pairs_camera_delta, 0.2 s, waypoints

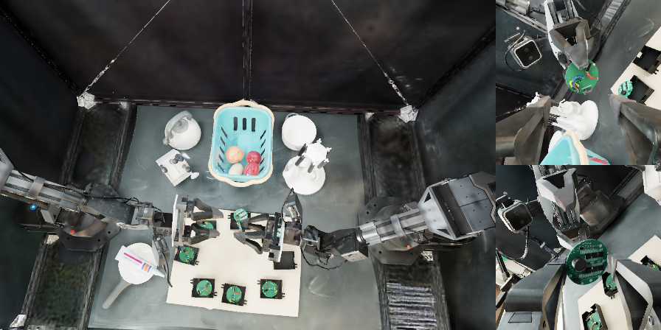R -19 160 742, -98 -18 9, 16 -41 90, 38. L -75 145 733, 98 14 13, -19 77 61, 57. Camera 959, 1 -34 -94

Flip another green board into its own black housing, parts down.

R: position x=-3 y=-1 z=-5 rotation rx=+11.4 ry=-7.6 rz=+13.7 grip=-7 | L: position x=+0 y=-1 z=+0 rotation rx=-0.1 ry=+0.1 rz=+0.0 grip=-1
